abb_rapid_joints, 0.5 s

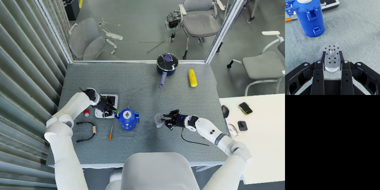R joints -51 -44 80 -79 33 -22 12, 459 -147 140, 40 69 -61, 87 -50 0, 29. L joints -87 25 -121 -50 150 58 -1, 488 156 196, -3 -50 -87, -100 5 0, 20. Camera 45 15 1211, 48 -3 -88, -3 -100 1
T_ROB_R: MoveAbsJ [-51.3,-43.7,79.8,-79.2,32.8,-22.2,11.7], vmax, fine, tool0;
T_ROB_R: g_MoveTo 29.2;
T_ROB_L: MoveAbsJ [-86.7,24.8,-121.2,-49.8,150.4,57.7,-1.0], vmax, fine, tool0;
T_ROB_L: g_MoveTo 19.9;

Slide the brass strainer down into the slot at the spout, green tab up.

T_ROB_R: g_MoveTo 28.8;
T_ROB_L: MoveAbsJ [-84.0,23.2,-121.3,-47.2,148.8,57.0,-2.5], vmax, fine, tool0;
T_ROB_L: g_MoveTo 0.0;
